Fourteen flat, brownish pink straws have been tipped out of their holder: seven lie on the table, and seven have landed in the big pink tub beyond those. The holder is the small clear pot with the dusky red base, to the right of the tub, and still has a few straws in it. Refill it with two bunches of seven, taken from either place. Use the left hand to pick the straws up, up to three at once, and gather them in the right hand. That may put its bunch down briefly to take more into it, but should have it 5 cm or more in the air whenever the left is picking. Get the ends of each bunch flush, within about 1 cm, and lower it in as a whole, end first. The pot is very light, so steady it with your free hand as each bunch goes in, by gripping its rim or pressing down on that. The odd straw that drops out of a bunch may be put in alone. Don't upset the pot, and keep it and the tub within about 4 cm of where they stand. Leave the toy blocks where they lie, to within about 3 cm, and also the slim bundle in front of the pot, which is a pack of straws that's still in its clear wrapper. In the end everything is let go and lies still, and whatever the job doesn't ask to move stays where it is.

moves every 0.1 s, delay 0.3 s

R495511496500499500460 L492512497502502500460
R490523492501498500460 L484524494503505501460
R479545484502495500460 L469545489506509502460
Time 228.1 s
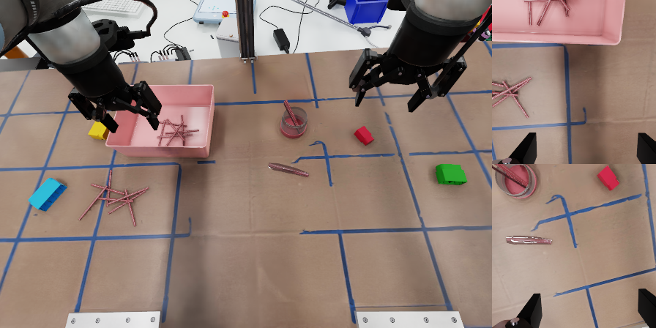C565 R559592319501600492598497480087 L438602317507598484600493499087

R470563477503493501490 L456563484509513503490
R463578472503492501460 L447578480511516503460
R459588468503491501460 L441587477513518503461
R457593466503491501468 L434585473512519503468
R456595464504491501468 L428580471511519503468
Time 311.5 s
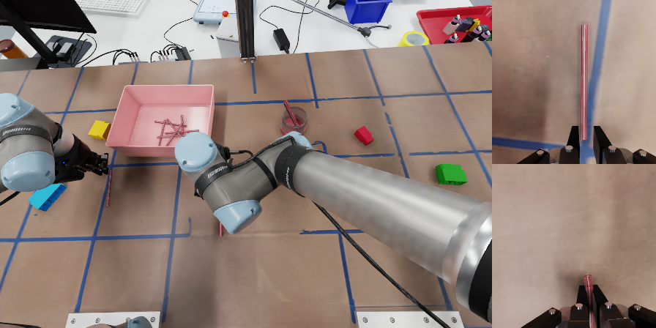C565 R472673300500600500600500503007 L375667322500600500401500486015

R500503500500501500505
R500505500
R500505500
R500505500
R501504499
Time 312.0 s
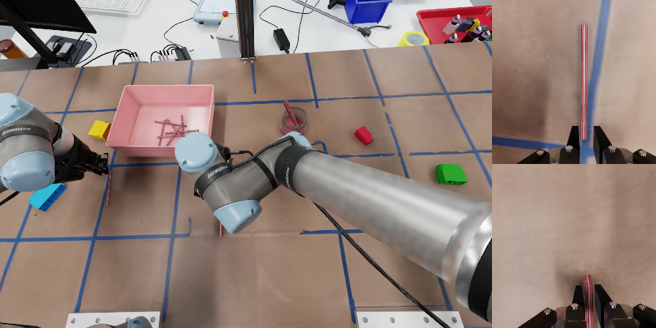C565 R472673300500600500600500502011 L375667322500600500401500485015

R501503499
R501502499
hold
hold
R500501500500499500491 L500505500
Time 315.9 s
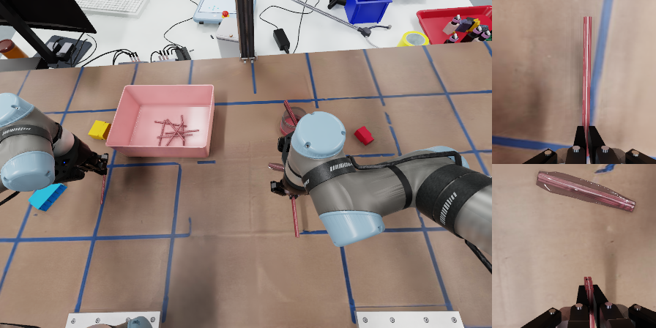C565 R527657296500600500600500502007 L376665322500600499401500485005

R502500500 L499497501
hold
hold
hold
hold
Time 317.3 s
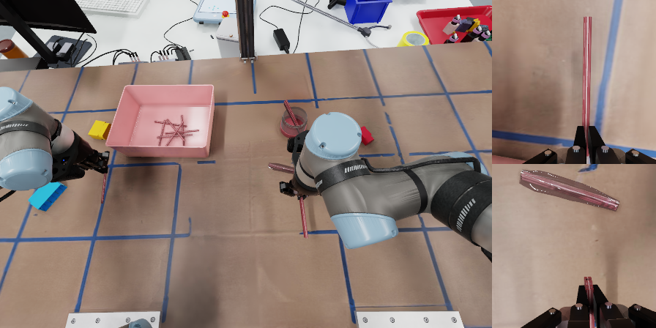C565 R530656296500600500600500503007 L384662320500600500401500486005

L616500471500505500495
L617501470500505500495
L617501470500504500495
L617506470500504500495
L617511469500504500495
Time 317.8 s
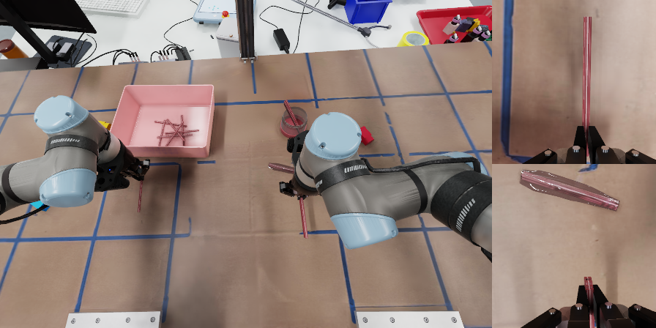C565 R529656296500600500600500503007 L414662314500600500400500490005

L614517470500504500495
L611521471500504500495
L594523476500504500495
L579524479500503500495
L554525485
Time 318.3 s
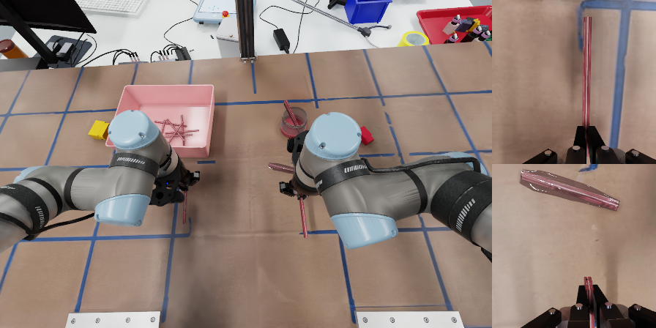C565 R529656296500600500600500503007 L452665304500600500400500495005

L533526490
L518522494
L509518497
L504513498
L502508498
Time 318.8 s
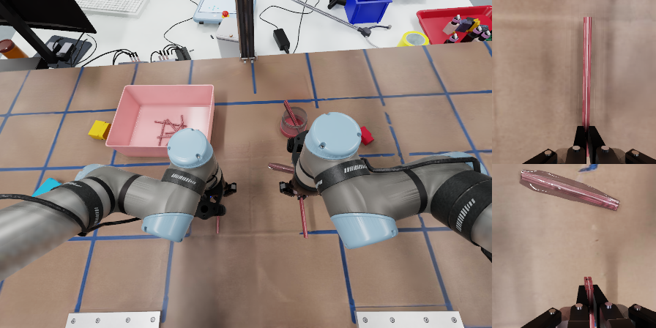C565 R529656296500600500600500503007 L470671300500600500400500497005

L501505498
L500503498
L500503498
L500502498
L500502499
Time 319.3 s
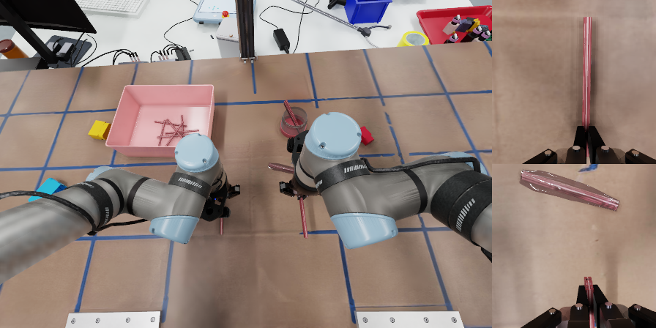C565 R529656296500600500600500503007 L472674300500600500400500498005

hold
hold
hold
hold
hold
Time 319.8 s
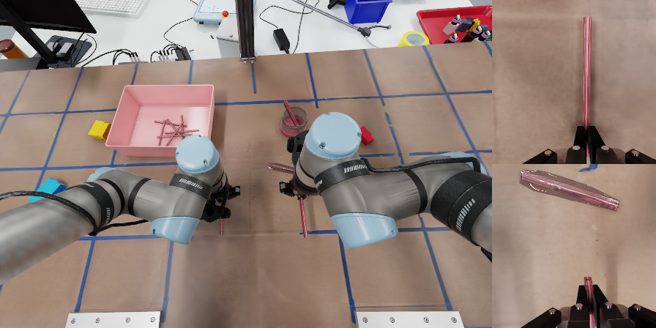C565 R529656296500600500600500503007 L472675299500600500400500498005

L500498500500500500514
L500497500500500500510
L499488501500502500510
L497478501500503500510
L483466506500522500500
L469458509500539500500
L454452514500558500500
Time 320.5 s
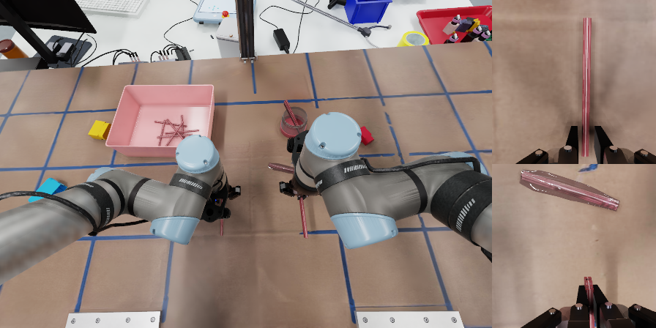C565 R529656296500600500600500503007 L472675299500600500400500498016

L443448516500572500500
R489502500 L437446518500580500500
R477505500 L432445519500585499500
R450511500 L429444521500590499500
R427516499 L426443523500594499500
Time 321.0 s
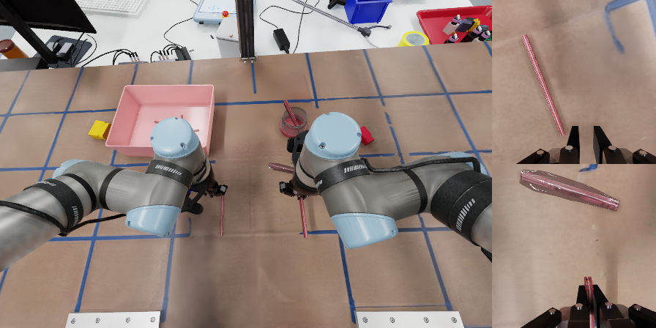C565 R529656296500600500600500503007 L461661302500600499411500546015

R408520499 L426448535500599499500
R396522498 L426453547500603499500
R395523498 L426458558501607499500
R397523497 L425462569501611499500
R410525497 L427465574501611499500
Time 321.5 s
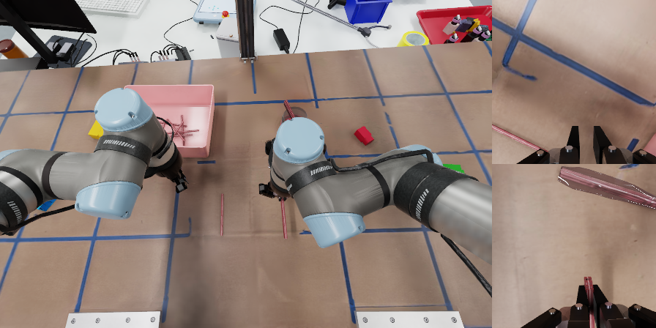C565 R514660296500600500600500503007 L446650307500600499459501591015

R423526497 L428469577500611500500
R441524497 L436474571500599500500
R455521498 L443478563500587500500
R471515499 L454482550500569500500
R483510500 L465487537500551500500
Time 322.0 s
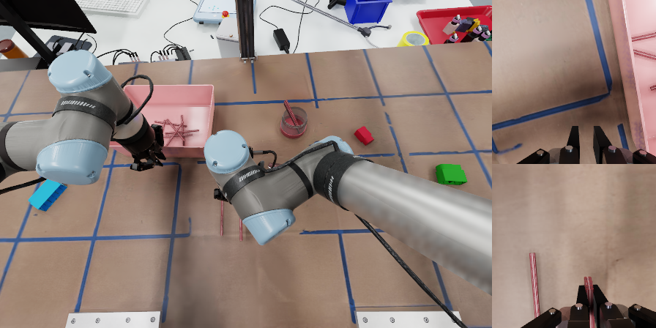C565 R483668296500600500600500503007 L430641321500600499541500591015

R491505500 L477492524500533500500
R496503500 L487495514500518500500
R498501500 L493498507500509500500
L496499504500504500500
L497499502
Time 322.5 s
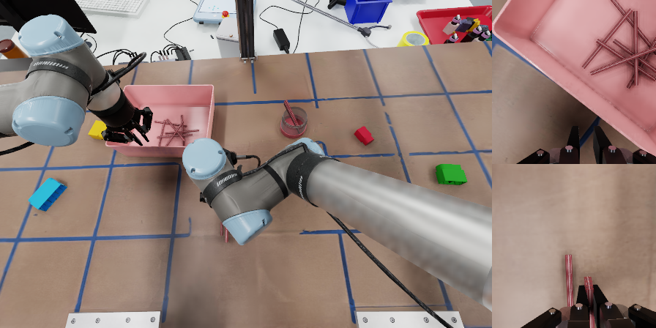C565 R476671295500600500600500503007 L420637333500600499583500555015

L498500501
hold
hold
hold
hold
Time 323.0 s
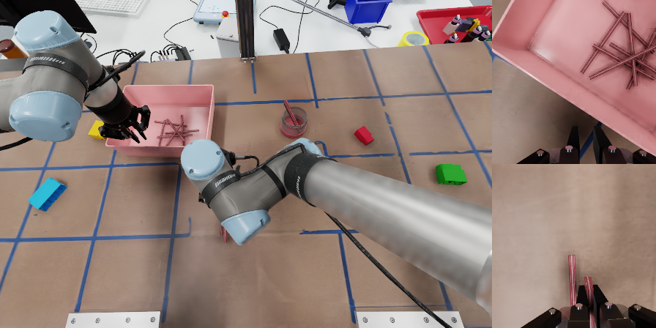C565 R476672295500600500600500503007 L419637334500600499586500552015

hold
hold
hold
R496501505
R491501510
R487503514
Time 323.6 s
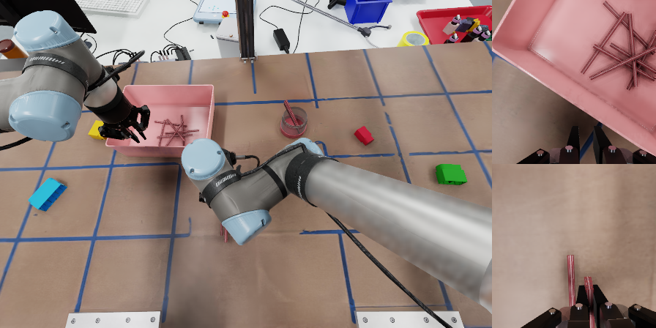C565 R476671295500600500600500503007 L418637334500600499585500552015

R484504517
R487506513
R490506509
R494505505
R496504503
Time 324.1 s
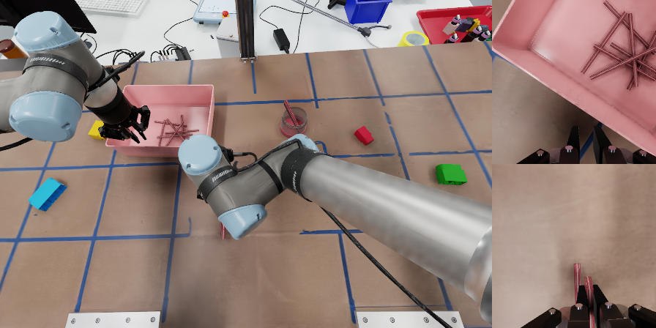C565 R473672299500600500600500503007 L418637334500600499585500552015

R497503502
R498502501
R498501501
hold
hold
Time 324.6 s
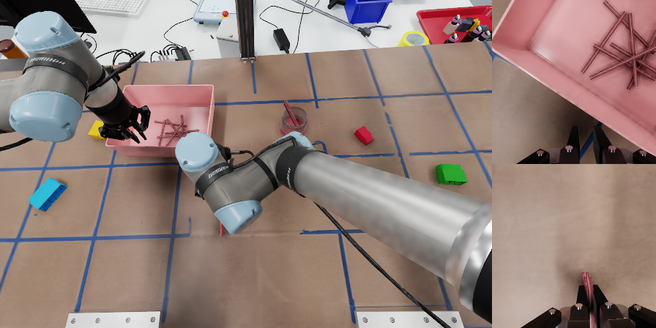C565 R472673300500600500600500503007 L419637334500600499585500552015

hold
hold
R499500500
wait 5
R500500500500500500514
R500501500500501500505
R500502500500501500505
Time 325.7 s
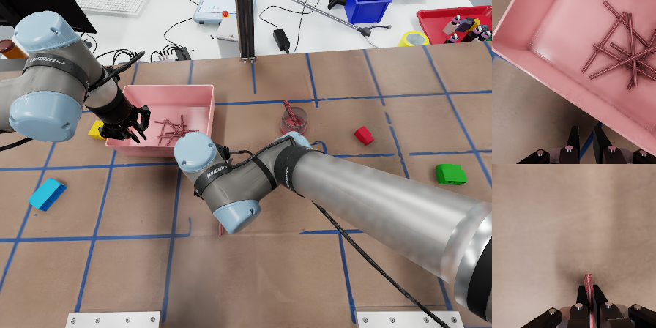C565 R472673300500600500600500503007 L419637334500600499585500552015

R500504500500500500505
R500505500
R500505500
R500504499
R500504499
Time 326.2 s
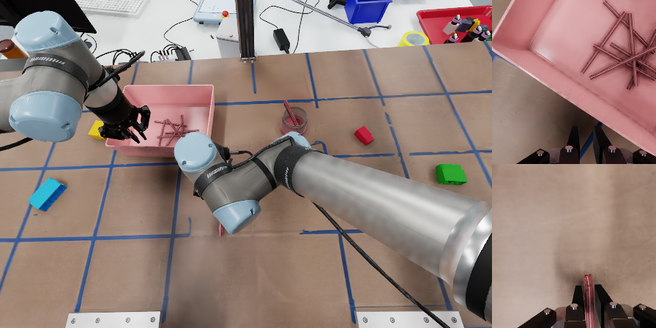C565 R472673300500600500600500502012 L419637334500600499585500552015

R501503499
R501502499
hold
hold
hold
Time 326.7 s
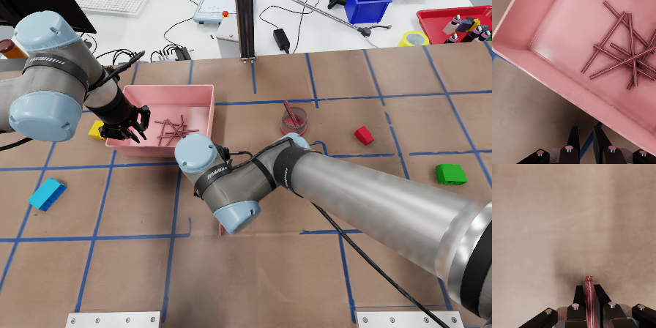C565 R472675300500600500600500502012 L419637334500600499585500552015

R500500500499500500491
R500500500500500500491
R500499500500500500491
hold
R503487500
R505476500
R521462499
R536451498
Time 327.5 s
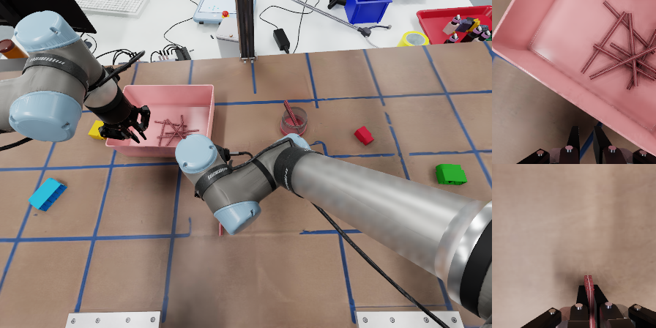C565 R472675300500600500600500503007 L419637334500600499585500552015

R540454497
R539460497
R528472497
R518482498
R510490499
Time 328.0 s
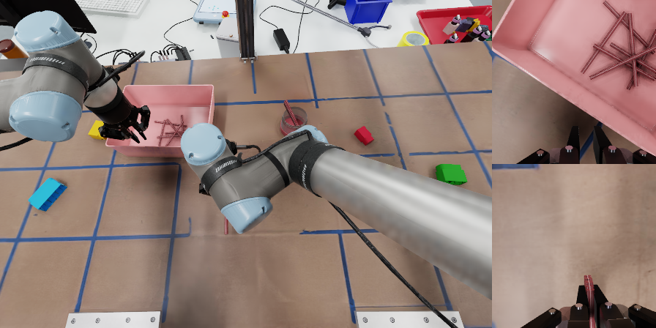C565 R480663299500600500600500503007 L419637334500600499585500552015

R505495499
R502497500
hold
hold
hold
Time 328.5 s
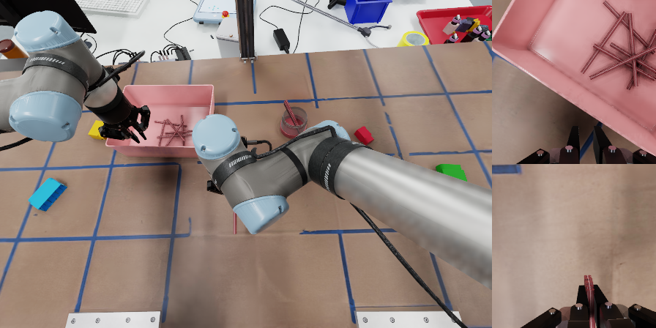C565 R484659299500600500600500503007 L419637334500600499585500552015

hold
hold
R511493507503498501493 L500500500500500500485
R522486515506495502493 L500500500500500500485
R543472528511490505493 L509500502503505499485
R560460539516486507493 L518500504506509498490
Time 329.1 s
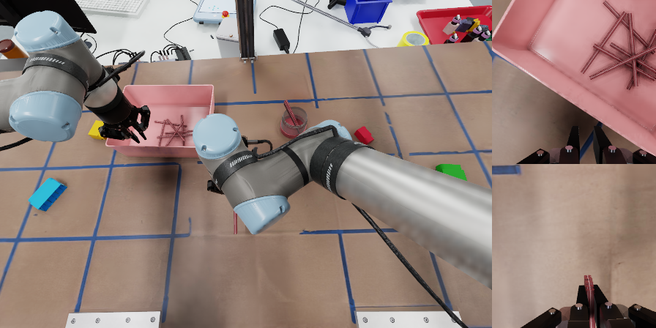C565 R484658299500600500600500503007 L419637334500600499585500552015

R575458549522481509493 L544500510514523494500
R584459555526478510493 L567499515521535491500
R591465559530475511493 L587499520527546489500
R595470561533473511493 L600498522531553487500
R597474562534471512493 L607498523533556486500
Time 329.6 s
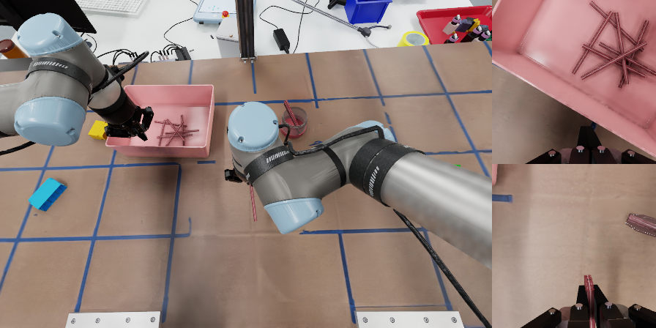C565 R497650308494599512599505514007 L423637335502600505589496545000

R598476563536470512493 L611497523535558486500
R594477560534471511493 L612498522535558486500
R590478556533473511493 L613498521535559486500
R573482545528478509493 L611501520534556486500
R558486535522483507493 L610504520532553487500
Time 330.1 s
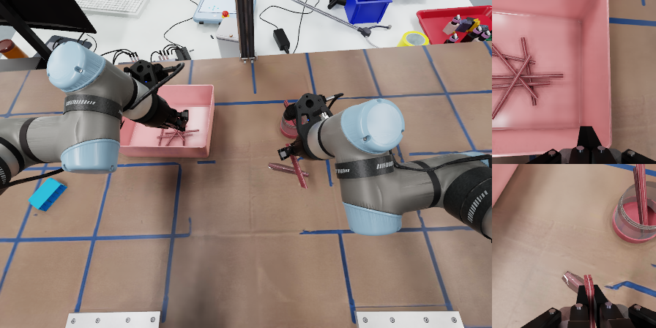C565 R525642327473588538590508543007 L452637343525593529597477489000

R538491523515489505493 L607511519529547488500
R523495513509493503493 L604516520526542489500
R512498507505496501493 L602521519523539490500
R506499503 L600524518522536491500
R503500501 L597525517520534492500
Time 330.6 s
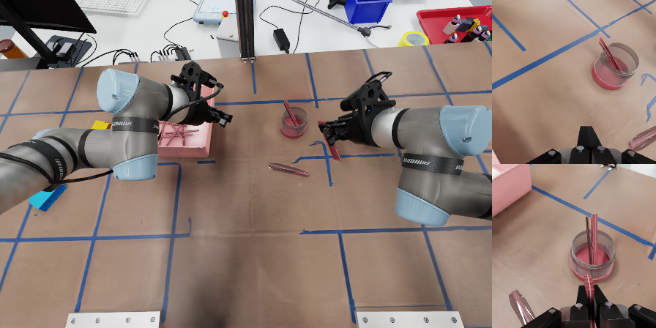C565 R547636341455572553577501564007 L488638350558574534567480428000

L594526517519532492500
L578522514516527494500
L563518511513521495500
L542513506508514496500
L526508503505509498500
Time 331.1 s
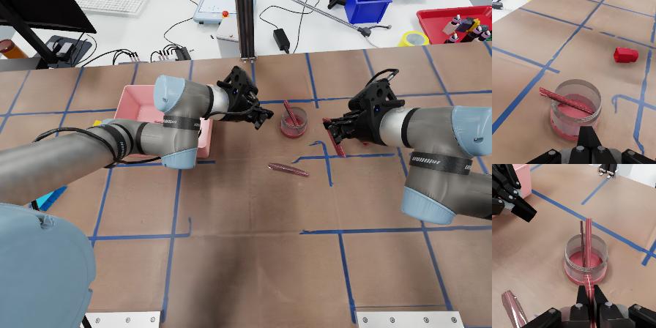C565 R548636341454571554576500565007 L517645356575561524535494407000

L514505501503505499500
L507503500
L504502500
L502502500
hold
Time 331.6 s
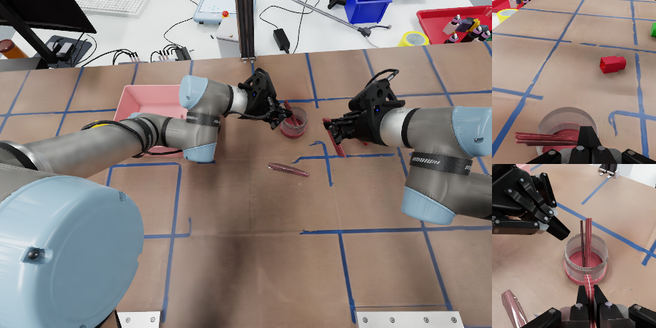C565 R548636341454571554576500565007 L527647358580558519523500403000

hold
hold
hold
hold
hold
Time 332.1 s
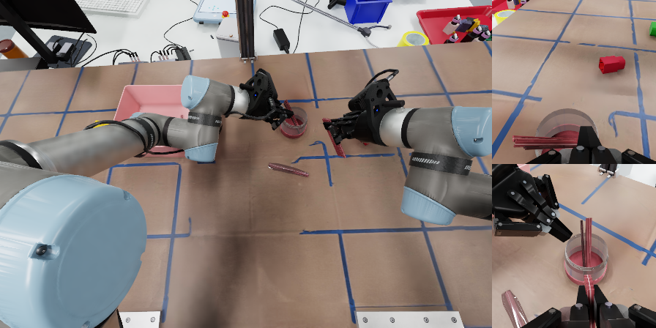C565 R548636341454571553576500565007 L528648358580557519523500403000

R491495512500497505493 L500505499
R483489523500493511493 L501511499
R468480544500487520493 L502516498
R456473560499482527493 L503521498
R451476568499479531493 L502520498
R449481570499477534493 L501519499
R450489568500476535493 L501515499
R452494566500476535493 L500512499
R461498555500480530493 L500509499
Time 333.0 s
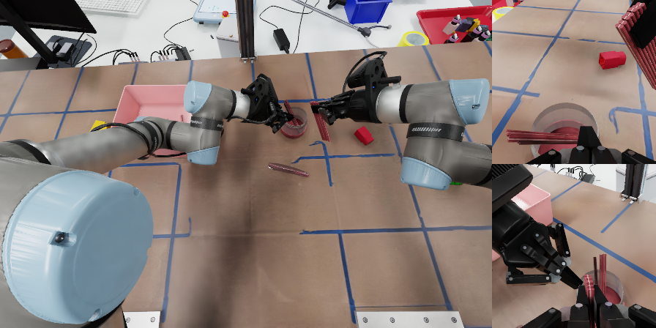C565 R537630357430557543562517576007 L528653357580557519523500403000

R469500545500484524493 L500507500
R480500530500490516493 L500505500
R488500518500494510493 L500504500
R494500510500497505493 L500502500
R497500505500498503493
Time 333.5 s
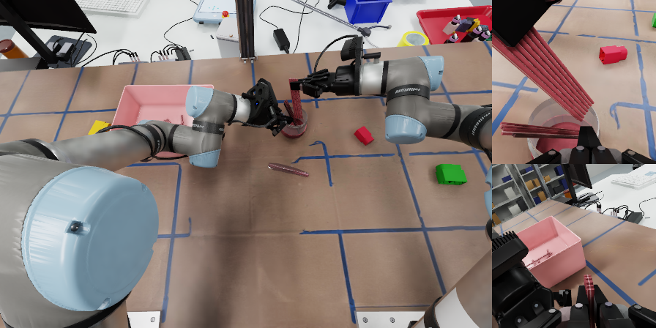C565 R525629372410534527538533587007 L528655357580557519523500403000

R498500503
hold
hold
hold
hold
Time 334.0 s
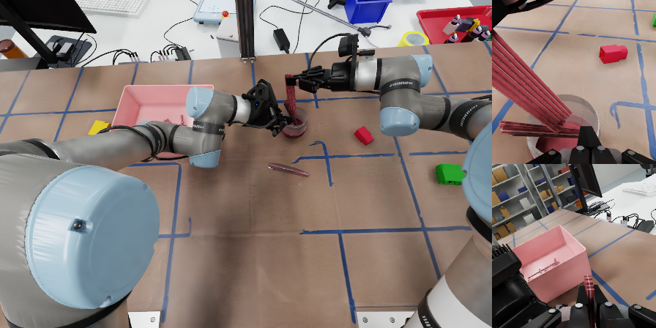C565 R523629376407528523532535588007 L528656357580557519523501403000

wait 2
R502503498
R503506497
R506511495
R508515494
R508518493
R508520492
R505522492
